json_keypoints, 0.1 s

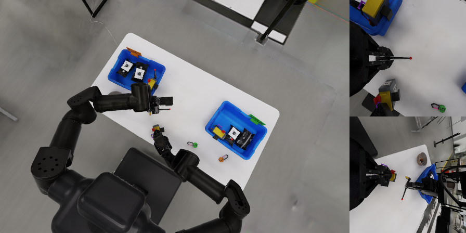R 312 61 92, 36 62 -70, 87 -50 -1, 0. L 435 143 52, 7 -9 -99, -82 -57 0, 13. Camera 292 -82 1152, 15 9 -98, 52 -85 0
{"right": {"points": [269.4, -13.7, 175.5, 303.4, 66.3, 92.1, 320.7, 56.3, 92.0]}, "left": {"points": [427.2, 153.5, 170.9, 421.7, 133.3, 51.7, 448.6, 151.8, 51.8]}}

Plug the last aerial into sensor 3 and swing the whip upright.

{"right": {"points": [268.2, -16.2, 171.0, 301.4, 62.6, 86.2, 318.7, 52.6, 86.1]}, "left": {"points": [418.1, 129.2, 181.5, 420.3, 111.6, 62.4, 435.6, 124.4, 62.5]}}
